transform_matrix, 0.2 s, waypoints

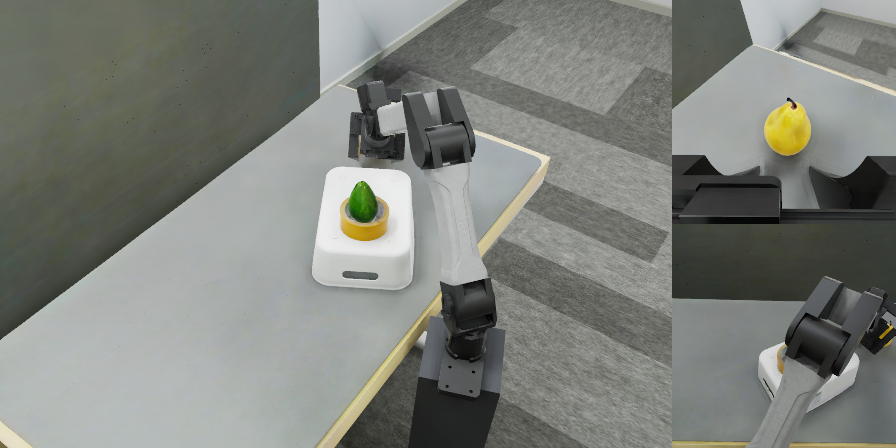R 264 -486 24, 15 -71 -69, -98 -18 -2, 74. Camera 45 759 979, 18 -71 -68, -97 -25 0
matrix: 0.112 -0.983 0.149 0.264 -0.684 -0.185 -0.706 -0.486 0.721 -0.022 -0.693 0.024; gripper: 0.074

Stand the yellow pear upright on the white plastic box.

matrix: 0.117 -0.984 0.134 0.263 -0.664 -0.178 -0.726 -0.495 0.738 -0.004 -0.674 0.032
